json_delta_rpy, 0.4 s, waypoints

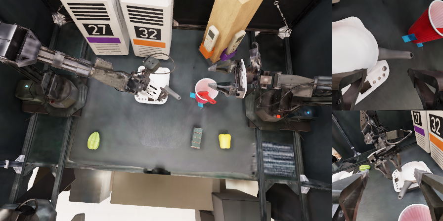R 32 -158 260, 5 100 -8, 93 -8 -36, 68. L 21 28 107, 21 -54 -82, -54 -76 36, 69. Camera -266 -15 873, 26 1 -97, 7 -100 1

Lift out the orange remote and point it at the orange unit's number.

{"left": {"position": {"x": 108.4, "y": -115.4, "z": 47.1}, "rotation": {"roll": -5.6, "pitch": -22.9, "yaw": -6.2}}}
